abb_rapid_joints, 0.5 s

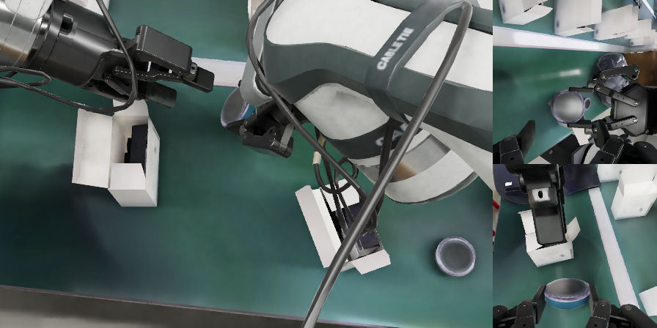R joints 59 -8 -26 -150 65 153 -106, 382 7 195, 6 60 -80, 99 -14 -3, 52. L joints 26 -14 -36 -152 -75 117 44, 380 67 232, -1 -79 -62, -3 -62 79, 73. Camera 122 -24 852, 28 3 -96, 11 -99 0
T_ROB_R: MoveAbsJ [58.9,-7.7,-25.7,-150.3,65.1,152.7,-106.4], vmax, fine, tool0;
T_ROB_R: g_MoveTo 52.3;
T_ROB_L: MoveAbsJ [26.2,-14.0,-35.9,-151.9,-74.5,116.8,43.7], vmax, fine, tool0;
T_ROB_L: g_MoveTo 72.7;

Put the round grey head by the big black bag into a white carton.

T_ROB_R: MoveAbsJ [55.8,-15.2,-19.9,-158.9,62.0,164.1,-77.0], vmax, fine, tool0;
T_ROB_R: g_MoveTo 11.9;
T_ROB_L: MoveAbsJ [26.8,-14.9,-34.7,-152.1,-72.6,114.7,43.4], vmax, fine, tool0;
T_ROB_L: g_MoveTo 72.4;
